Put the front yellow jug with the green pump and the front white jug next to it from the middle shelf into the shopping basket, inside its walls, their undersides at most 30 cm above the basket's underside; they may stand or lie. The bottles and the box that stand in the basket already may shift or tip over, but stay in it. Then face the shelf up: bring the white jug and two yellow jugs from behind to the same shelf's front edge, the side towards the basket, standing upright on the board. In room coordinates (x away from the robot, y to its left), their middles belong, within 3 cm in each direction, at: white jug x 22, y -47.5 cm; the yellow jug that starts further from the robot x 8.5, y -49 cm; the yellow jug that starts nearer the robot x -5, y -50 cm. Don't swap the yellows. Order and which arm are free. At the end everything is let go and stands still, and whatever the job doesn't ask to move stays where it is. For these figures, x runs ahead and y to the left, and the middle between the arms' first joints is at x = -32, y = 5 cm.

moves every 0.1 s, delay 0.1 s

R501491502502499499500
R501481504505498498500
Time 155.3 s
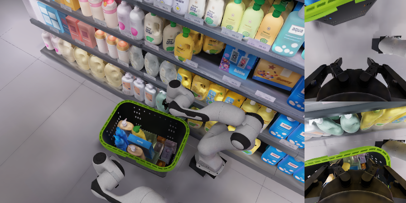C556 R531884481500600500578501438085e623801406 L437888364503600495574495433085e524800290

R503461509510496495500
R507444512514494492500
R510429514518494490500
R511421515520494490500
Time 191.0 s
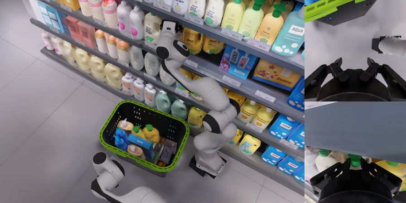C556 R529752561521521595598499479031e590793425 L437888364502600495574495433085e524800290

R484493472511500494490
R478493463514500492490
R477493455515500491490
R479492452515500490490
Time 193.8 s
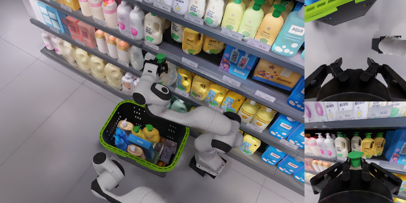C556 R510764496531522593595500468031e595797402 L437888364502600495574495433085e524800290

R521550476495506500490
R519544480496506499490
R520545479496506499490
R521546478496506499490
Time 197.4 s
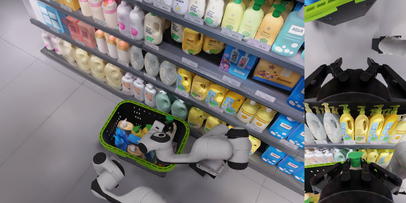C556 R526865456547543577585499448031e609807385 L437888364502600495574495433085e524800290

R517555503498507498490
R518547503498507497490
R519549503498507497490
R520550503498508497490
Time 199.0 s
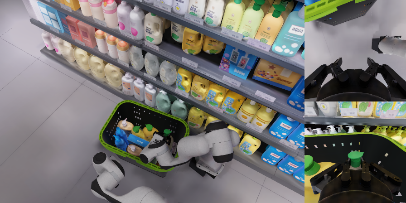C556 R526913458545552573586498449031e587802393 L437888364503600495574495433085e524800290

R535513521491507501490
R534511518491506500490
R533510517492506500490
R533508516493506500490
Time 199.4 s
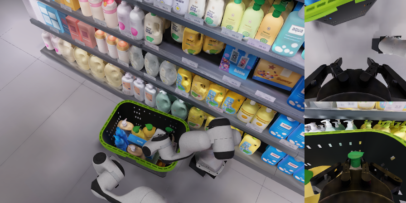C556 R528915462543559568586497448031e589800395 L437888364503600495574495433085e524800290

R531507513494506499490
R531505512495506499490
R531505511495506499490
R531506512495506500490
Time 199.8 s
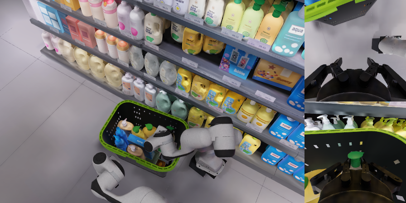C556 R529916465542564565586496449031e591799397 L437888364503600495574495433085e524800290

R532506512495506500490
R531505510496506499490
R530504507498506499490
R529503505499506498490
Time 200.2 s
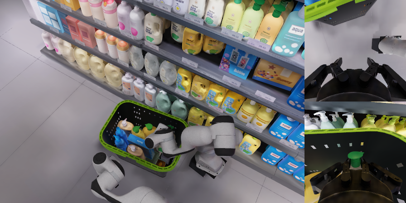C556 R530917467541567562586494449031e591799398 L437888364503600495574495433085e524800290

R528502504500506498490
R528502504500506498490
R528502504500506498490
R527502504500505498490
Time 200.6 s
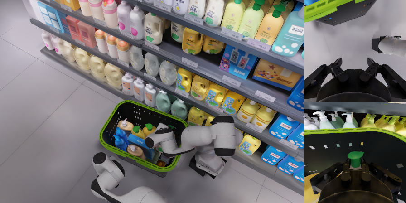C556 R531917467542567561585494448031e592799398 L437888364503600495574495433085e524800290

R523501504500504498490
R518501503
R511501502
R504500500
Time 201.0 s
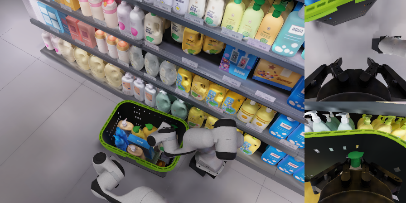C556 R537918468545567559583493444031e594800394 L437888364503600495574495433085e524800290

R500501499
R498501498
R497501498
R497501498
R497501498499500500540
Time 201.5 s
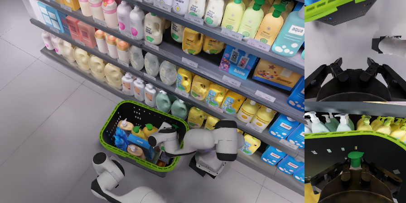C556 R538918468545566560583493444031e595801393 L437888364503600495574495433085e524800290

R497501498499500500540
R497501498499500500540
R496501498500500501532
R496501498500500501519
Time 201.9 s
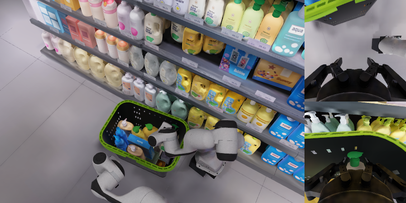C556 R538917468546566560583493445068e595801393 L437888364503600495574495433085e524800290

R497502498500500501506
R498502499
R499502499
R500503499
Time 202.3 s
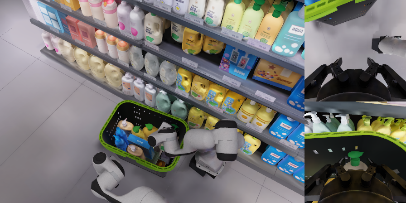C556 R537917468545566560583493445074e595801393 L437888364503600495574495433085e524800290

R500503499
R500503499
R500503499
R500503499
R495496494
R491490489
R486482482
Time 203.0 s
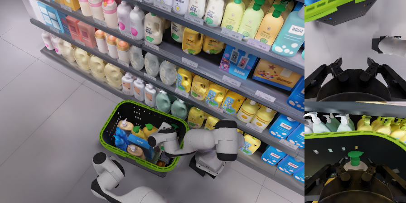C556 R536917467545566560583494445074e595801393 L437888364503600495574495433085e524800290

R482475477
R485459478
R488445482
R494430489
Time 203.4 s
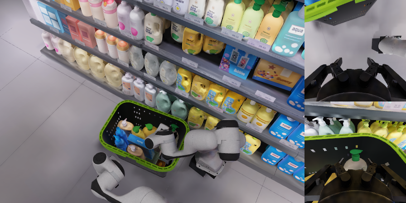C556 R531908462546565560583493445074e599801393 L437888364503600495574495433085e524800290

R497419495
R500413501501500500500
R502412503502500499500
R504414509505501497500
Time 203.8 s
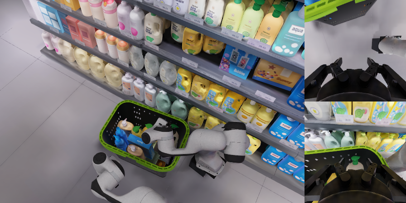C556 R530885462547565559582493443074e606803391 L437888364503600495574495433085e524800290

R504416516507501495500
R504418525509501492500
R504420532511502490500
R504421535511503488500
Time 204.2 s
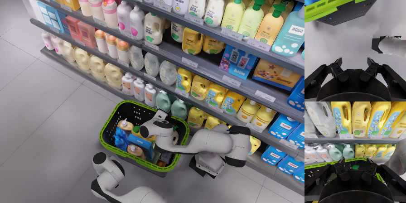C556 R530865466550559563581494441074e608805388 L437888364503600495574495433085e524800290

R503422535512504488500
R502423533511504487500
R500424532511505487500
R498425531511505487500
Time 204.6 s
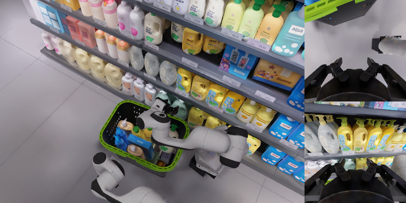C556 R532839479559542569577495437074e602805387 L437888364503600495574495433085e524800290

R497426531510505487500
R496427532510505487500
R496427532509505487500
R495427532509505487500
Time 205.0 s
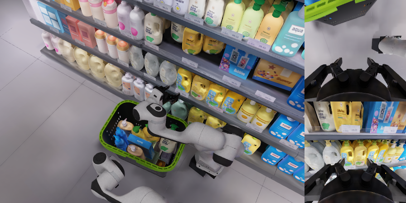C556 R532816489566525570573496432074e594803389 L437888364503600495574495433085e524800290

R495427531509505487500
R495427530509505487500
R495427530509505487500
R496427530510506487500
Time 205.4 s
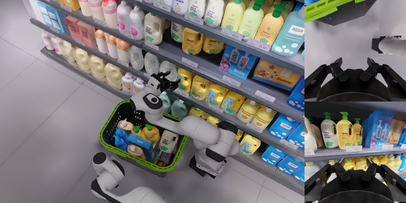C556 R532795500572508569570498428074e586801394 L437888364503600495574495433085e524800290

R496427530510506488500
R496428531509506488500
R497428533508506488500
R503433539507505490500
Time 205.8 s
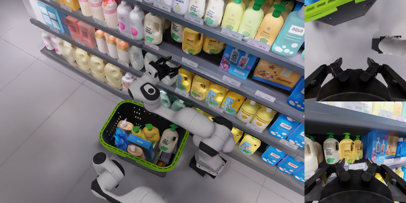C556 R533773510575490565565500424074e580799401 L437888364503600495574495433085e524800290

R508438545506504491500
R512453546503502493500
R514465544500501495500
R514474540499501496500
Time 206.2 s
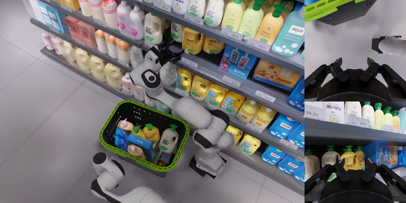C556 R538758524577481560562503422074e576797409 L437888364503600495574495433085e524800290

R509481527498500496500
R508484524498500496500
R507485521498499497500
R507486519498499497500
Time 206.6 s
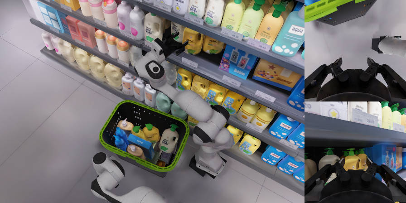C556 R543755534578480560561503421074e576796415 L437888364503600495574495433085e524800290

R507486518498499497500
R505487516498499497500
R502489512498499497500
R500489509498499497500
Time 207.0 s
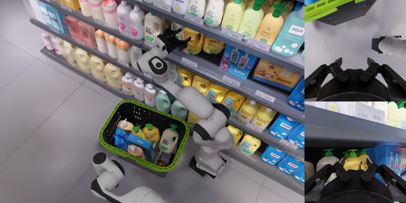C556 R547754539578480560561503421074e577796417 L437888364503600495574495433085e524800290

R499489507498499497500
R499489506498499497500
R500489507498499497500
R500489507498499497500
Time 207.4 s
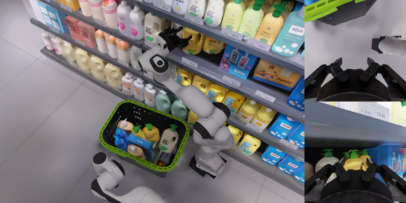C556 R548753542578481560562503421074e577795419 L437888364503600495574495433085e524800290

R499489507498499497500
R497490504498499496500
R496490502498499496500
R495491500498500497500
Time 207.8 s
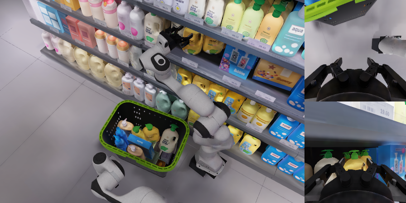C556 R549753544578481560562503421074e577795420 L437888364503600495574495433085e524800290

R495491499498500497500
R495491498498500497500
R495491498498500497500
R495492498498500497500
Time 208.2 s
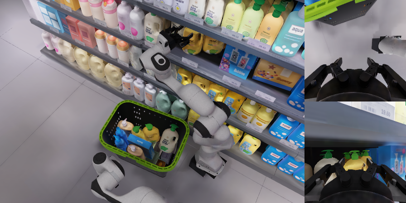C556 R549752544577480560562502421074e577795420 L437888364503600495574495433085e524800290

R495495499
R497498500
hold
hold
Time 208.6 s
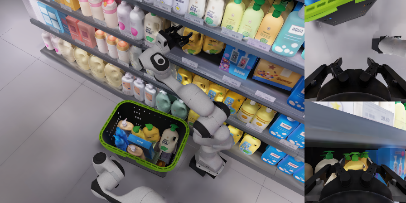C556 R548750543577480560562499421074e577795420 L437888364503600495574495433085e524800290

hold
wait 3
R504500503
R509500506
R519500513
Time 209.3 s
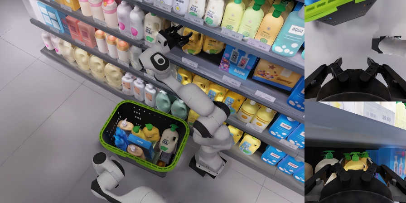C556 R548751544577480561562499421074e577795420 L437888364503600495574495433085e524800290

R527500519
R524501515
R524503514
R520504512
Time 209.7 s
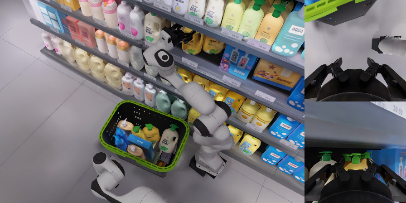C556 R555750550577480561562499421074e578795421 L437888364503600495574495433085e524800290

R519504510
R515504507
R514504505
R512504504
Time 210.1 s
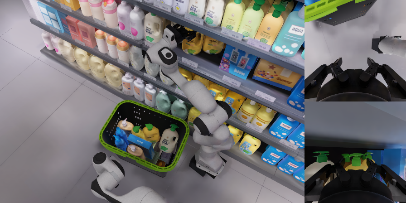C556 R559750553577480561562498421074e579795422 L437888364503600495574495433085e524800290

R511503503
R508503501
R506503499
R504504498
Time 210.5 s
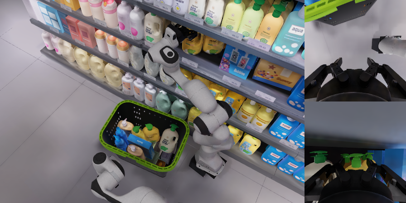C556 R561750555577480561562497421074e579794422 L437888364503600495574495433085e524800290

R504504498
R504504498503500501494
R504504498503500501494
R504503498502500500494
R503502497
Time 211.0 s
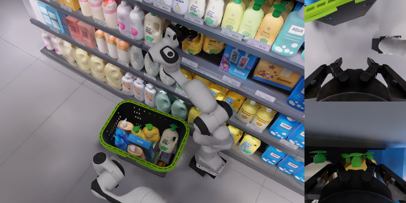C556 R561751555577480561562499421068e579794422 L437888364503600495574495433085e524800290

R501500496
R500499494
R499498494
R499498494
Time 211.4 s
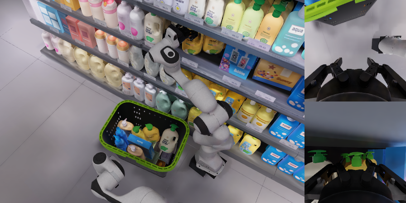C556 R562751555577480561562499421068e579794422 L437888364503600495574495433085e524800290

R500499496
hold
R501501501500500501460
R501502502500500501460
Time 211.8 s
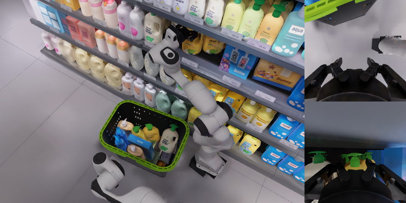C556 R561750554577479560562499421067e579795421 L437888364503600495574495433085e524800290

R500501502500499501460
R500501502500499501466
R500501501500500501482
R501501500500500501486
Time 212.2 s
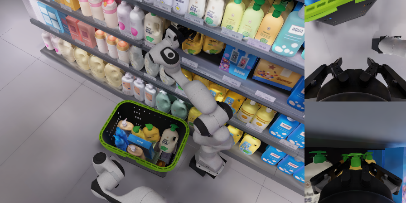C556 R561750554576479561562499422031e579795421 L437888364503600495574495433085e524800290

R501501500500500501486
R501501500500500501486
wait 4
R501497500
R501493500
R501491500
R500489500
R500489500
R500489500
R499489500
R499489500
R499489500
R499489500
R499489500
R499489500
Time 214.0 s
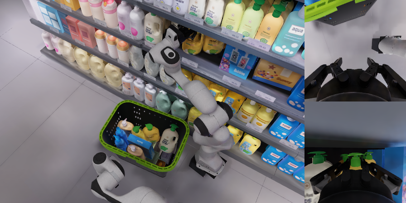C556 R562750554577480561562501422031e579795421 L437888364503600495574495433085e524800290

R499489500
R499490500
R499492501
R499495501
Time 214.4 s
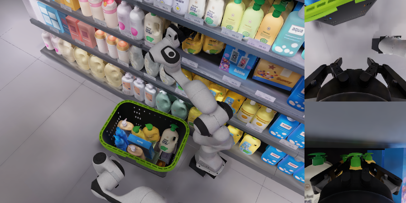C556 R562748554577480561562500422031e579795421 L437888364503600495574495433085e524800290

R499497501
R498499501
hold
R498498499
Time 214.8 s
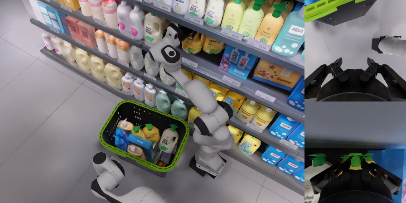C556 R562748554577481561563500422031e579794422 L437888364503600495574495433085e524800290

R499498499
R500497499
R501498499
hold
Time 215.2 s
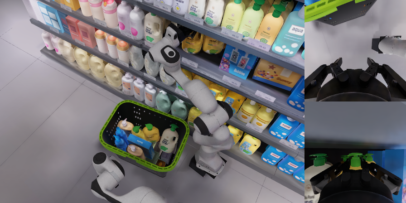C556 R561748554576480561563500422031e579794422 L437888364503600495574495433085e524800290

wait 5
R499501498500498500490
R498501497500497500490
R497501494500493500490
R495501491500489500490
R495501486500486500490
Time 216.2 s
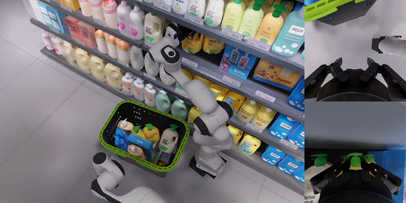C556 R560747556574479564566499425031e580795420 L437888364503600495574495433085e524800290

R497503479500484501490
R499505473500484502490
R500507471500483503490
R501508471500483504490
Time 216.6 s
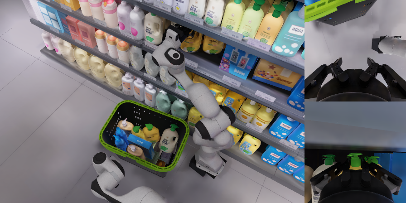C556 R556745554562477575577497436031e582795413 L437888364503600495574495433085e524800290

R501510472500483504490
R502511474500483505490
R502511475500483506490
R502511476499483506490
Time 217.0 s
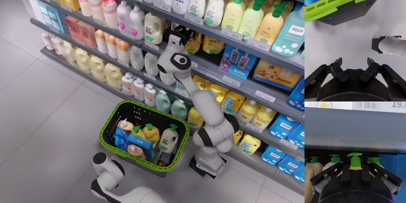C556 R554745550550476583585495447031e585797404 L437888364503600495574495433085e524800290

R502510476499482507490
R502509477499484507490
R503508478499485507490
R504507480499488507490
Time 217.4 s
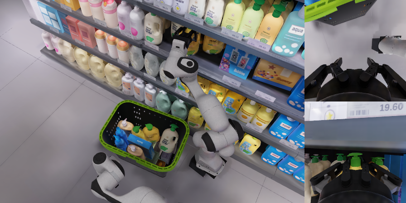C556 R552746546535476591593494463031e590799397 L437888364503600495574495433085e524800290

R505507482499490507490
R506507485499493507490
R507506487499495507490
R507507489499496507490
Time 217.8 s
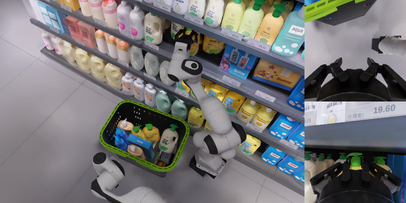C556 R552747544529477593595494469031e592800394 L437888364503600495574495433085e524800290

R507508490500497507490
R507510490500497508490
R507511489500497508490
R507511488500497507490
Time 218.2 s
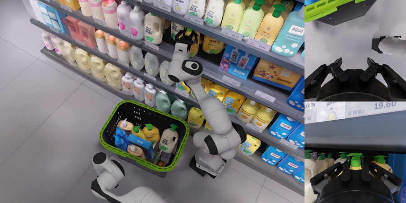C556 R552749544529478593595494469031e592801394 L437888364503600495574495433085e524800290

R507511488500497507490
R507508487501498507490
R507507488501498506490
R507507489501498506490
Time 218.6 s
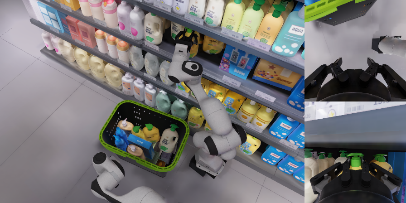C556 R552750544529478593595495469031e592801393 L437888364503600495574495433085e524800290

R506506490500498506490
R506506490500498506490
R506506490500498506490
R506506491500498505490
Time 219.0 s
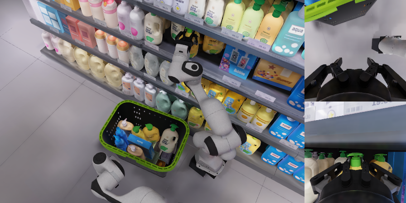C556 R552750543529478593595496470031e593801392 L437888364503600495574495433085e524800290

R504506493500498504490
R502506496499498503490
R500506499
R499506502
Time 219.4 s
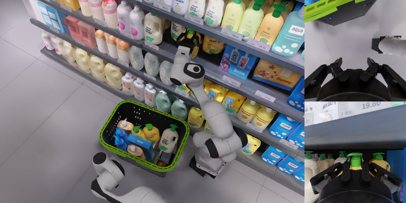C556 R554750540528477593596500471031e594803390 L437888364503600495574495433085e524800290

R498505504
R498505505
R498505504
R498505504498500500535
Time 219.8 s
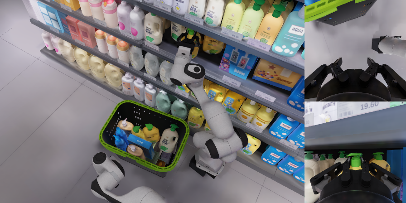C556 R554750540528478593596500471031e594803390 L437888364503600495574495433085e524800290

R498505504498500500535
R498505504498500500535
R498504504499500499524
R499504504499501499511
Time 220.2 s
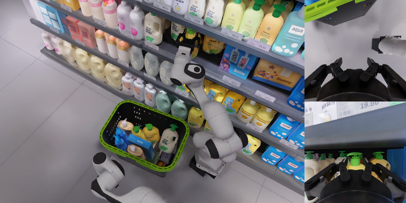C556 R554751540528479594596501472066e594803390 L437888364503600495574495433085e524800290

R499503504
R499501504
R499500503
R500499503
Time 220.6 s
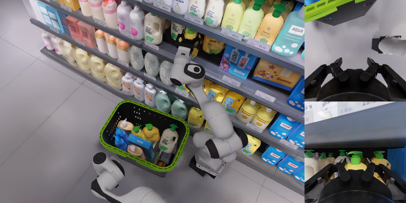C556 R553752541528480594596500472066e594803390 L437888364503600495574495433085e524800290

R501498502
R501497501
R501497500
R497496492
